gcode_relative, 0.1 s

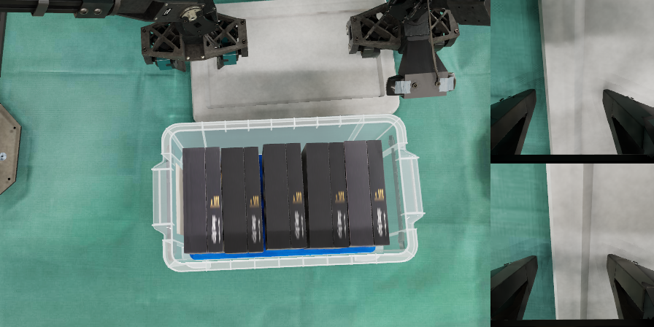R 176 -205 20, 0 -1 -100, -8 100 -1, 51. L 155 91 19, 0 -1 -100, 9 -100 1, 49. Camera -153 9 790, 18 1 -98, 1 -100 -1

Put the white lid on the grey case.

T1 G91 G1 X-0.1 Y0.7 Z0.3 A0.0 B0.0 C0.4 S46.1
T2 G91 G1 X-0.5 Y0.6 Z0.7 A0.0 B0.0 C-0.2 S45.7
